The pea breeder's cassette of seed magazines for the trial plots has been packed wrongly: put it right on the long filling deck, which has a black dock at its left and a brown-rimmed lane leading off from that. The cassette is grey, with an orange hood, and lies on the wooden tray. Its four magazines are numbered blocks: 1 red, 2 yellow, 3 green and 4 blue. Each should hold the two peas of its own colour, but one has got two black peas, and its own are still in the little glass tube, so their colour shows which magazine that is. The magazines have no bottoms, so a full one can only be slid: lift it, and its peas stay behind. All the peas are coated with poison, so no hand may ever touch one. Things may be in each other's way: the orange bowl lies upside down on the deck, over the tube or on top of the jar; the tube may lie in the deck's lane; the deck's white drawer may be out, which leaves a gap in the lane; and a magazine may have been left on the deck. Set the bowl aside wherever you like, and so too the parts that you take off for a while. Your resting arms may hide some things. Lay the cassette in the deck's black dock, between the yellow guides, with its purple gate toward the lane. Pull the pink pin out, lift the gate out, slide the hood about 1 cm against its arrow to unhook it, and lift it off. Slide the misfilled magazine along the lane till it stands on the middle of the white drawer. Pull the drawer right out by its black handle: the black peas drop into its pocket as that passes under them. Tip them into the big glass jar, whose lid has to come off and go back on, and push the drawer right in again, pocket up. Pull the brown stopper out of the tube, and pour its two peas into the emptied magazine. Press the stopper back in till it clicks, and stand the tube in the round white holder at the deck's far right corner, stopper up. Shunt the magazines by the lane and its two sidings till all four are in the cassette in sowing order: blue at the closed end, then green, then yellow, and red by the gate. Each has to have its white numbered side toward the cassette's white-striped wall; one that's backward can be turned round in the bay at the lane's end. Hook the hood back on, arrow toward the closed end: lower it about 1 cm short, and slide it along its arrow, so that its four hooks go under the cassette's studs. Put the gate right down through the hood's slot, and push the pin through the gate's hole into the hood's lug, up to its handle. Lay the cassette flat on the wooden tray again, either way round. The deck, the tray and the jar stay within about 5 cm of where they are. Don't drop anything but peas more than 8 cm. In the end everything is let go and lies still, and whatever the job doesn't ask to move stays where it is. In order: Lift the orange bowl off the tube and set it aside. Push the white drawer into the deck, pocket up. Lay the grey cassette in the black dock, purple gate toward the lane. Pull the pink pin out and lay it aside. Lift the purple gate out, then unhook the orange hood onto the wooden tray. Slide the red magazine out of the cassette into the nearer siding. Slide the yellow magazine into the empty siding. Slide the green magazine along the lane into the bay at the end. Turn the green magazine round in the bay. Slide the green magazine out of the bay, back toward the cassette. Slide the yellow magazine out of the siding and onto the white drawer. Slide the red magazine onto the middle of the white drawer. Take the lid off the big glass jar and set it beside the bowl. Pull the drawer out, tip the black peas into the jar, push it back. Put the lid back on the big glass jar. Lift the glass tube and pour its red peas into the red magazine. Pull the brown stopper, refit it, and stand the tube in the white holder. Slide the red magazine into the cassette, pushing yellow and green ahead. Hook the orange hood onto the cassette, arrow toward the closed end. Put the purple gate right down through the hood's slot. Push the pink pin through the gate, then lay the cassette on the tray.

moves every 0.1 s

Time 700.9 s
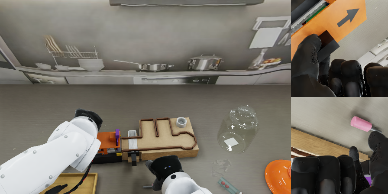C543 R506660333465594501496499400028e579614239 L454650361501600501487499599013e403603268

R485467519502498516500
R485472520502499517506
R484474520501499517506
R485477520500499517505
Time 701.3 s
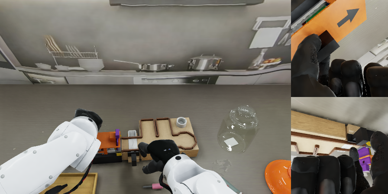C543 R498649340442582500499499400033e577615241 L454650361501600501487499599013e403603268

R485479520500498517500
R485482520501498517500
R485485521501499517500
R484490520500499517500
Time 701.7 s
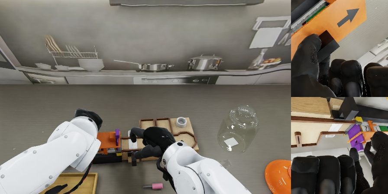C543 R491641347423564498503500400034e571616245 L454650361501600501487499599013e403603268

R484492520499499517500
R484496520499499517500
R484498520499499517500
R492501512499499510500
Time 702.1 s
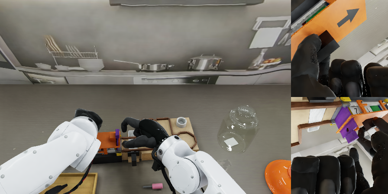C543 R484639354411544495506500400034e564618249 L454650361501600501487499599013e403603268

R493501511499499508500
R491500513500499511500
R490501512500500511500
R495503508499500505500
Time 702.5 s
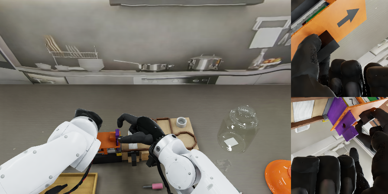C543 R480639358405531493507500400034e559618253 L454650361501600501487499599013e403603268

R496502506499500504500
R495500506500499506500
R495501506500499506500
R496502507499500505500
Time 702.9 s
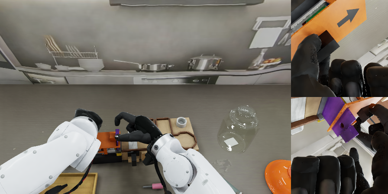C543 R478639360403523492509500400034e556617256 L454650361501600501487499599013e403603268

R496501507499500505500
R496500506500500505500
R497500505500500504500
R499501503
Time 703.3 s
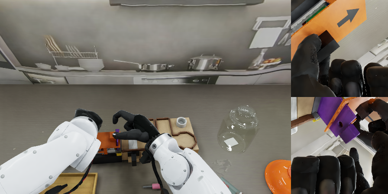C543 R476639362402517491509500400034e554617258 L454650361501600501487499599013e403603268

R501501502
hold
hold
hold
R501506501
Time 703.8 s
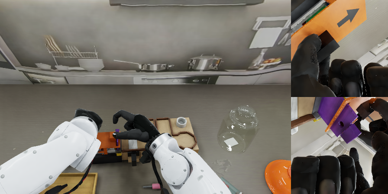C543 R476639362402517491509500400034e553616259 L454650361501600501487499599013e403603268

R501512501
R501516501
R500515500
R499509500500500499464
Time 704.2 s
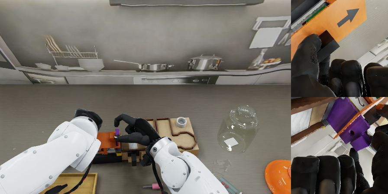C543 R476644363402517492509501400029e552616260 L454650361501600501487499599013e403603268

R499504500500500499464
R499501500500500500482
R500501500500500500482
R500501500499500500482
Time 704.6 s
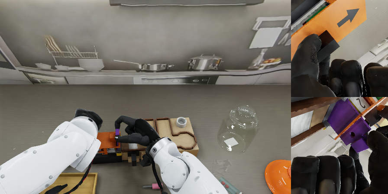C543 R476644363402517492509501400023e552616260 L454650361501600501487499599013e403603268

R500494499
R499487499
R500476499
R501469500
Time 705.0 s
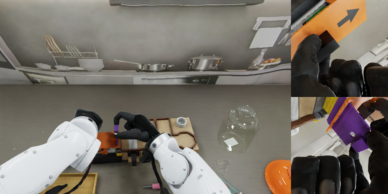C543 R476638363402517491509499400023e554616258 L454650361501600501487499599013e403603268

R506475494502500493490
R510486488502500486490
R512496483501499482490
R511498482502499482490
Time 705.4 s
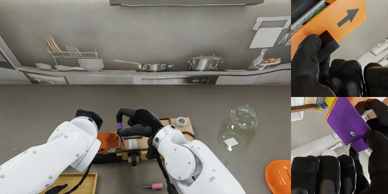C543 R480632359407536492509500400023e561617255 L454650361501600501487499599013e403603268

R511499483502499482490
R510500482501499481490
R508499482502499481490
R505499482502499482490
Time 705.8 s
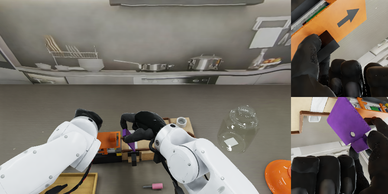C543 R484633352421561493509500400023e568616253 L454650361501600501487499599013e403603268

R503499482501500482490
R501499483501499482490
R499497483502499482490
R499498484502499482490
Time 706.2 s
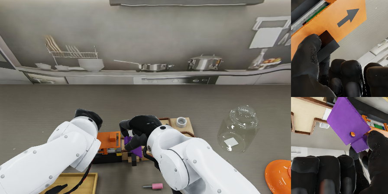C543 R485633346440580494508499400023e571614255 L454650361501600501487499599013e403603268

R497498483502499482490
R498499484502499482490
R496502483501499482490
R496505483501499482490
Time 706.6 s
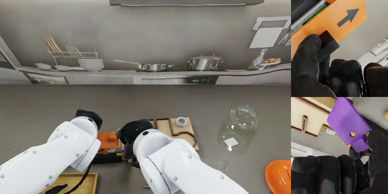C543 R485634340464593496508498400023e571612260 L454650361501600501487499599013e403603268

R493510482502498483490
R492515483502499483490
R490525484501499483490
R488531485500499484490
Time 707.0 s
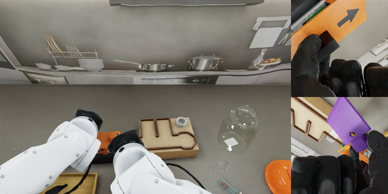C543 R483641334489599498509499400023e566612264 L454650361501600501487499599013e403603268

R491526488500500489490
R491527490500500491490
R492532492500500491490
R491537490499499491490
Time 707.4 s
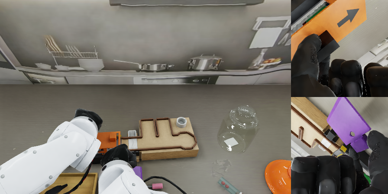C543 R479653330503600499509499400023e559614264 L454650361501600501487499599013e403603268

R494523493500500494490
R495520494500500495490
R495521495500500496490
R496523494500500496490
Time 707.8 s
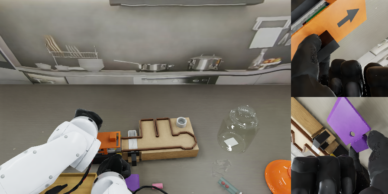C543 R477661328510600499509499400023e554615263 L454650361501600501487499599013e403603268

R497519495500500496490
R497515496500500497490
R498512497
R499510498
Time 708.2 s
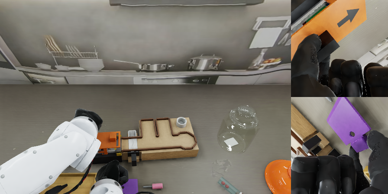C543 R476667328513599500509499400023e552615262 L454650361501600501487499599013e403603268

R500509498
R499508498500500499490
R499508498
R499508499
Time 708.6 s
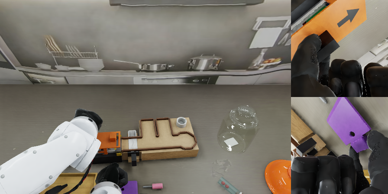C543 R476670327514599500509499400023e551615262 L454650361501600501487499599013e403603268

R500506499
R500503498
hold
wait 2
R500500499499500500514
